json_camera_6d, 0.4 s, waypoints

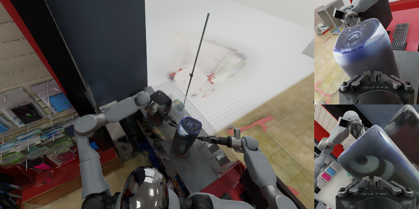R 269 218 959, -97 -8 22, 23 -7 97, 12. L 130 147 996, 77 59 25, -53 81 -26, 11. Camera 1143, 2 -64 -77
{"right": {"position": [0.269, 0.218, 0.959], "rotation": [0.058, -0.994, -0.087, 0.228, -0.072, 0.971], "gripper": 0.012}, "left": {"position": [0.130, 0.147, 0.996], "rotation": [0.349, -0.066, -0.935, -0.534, 0.806, -0.255], "gripper": 0.011}}

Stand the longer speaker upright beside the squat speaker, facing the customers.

{"right": {"position": [0.266, 0.216, 0.940], "rotation": [0.056, -0.993, -0.105, 0.201, -0.092, 0.975], "gripper": 0.012}, "left": {"position": [0.149, 0.158, 0.969], "rotation": [0.300, -0.072, -0.951, -0.547, 0.804, -0.233], "gripper": 0.012}}
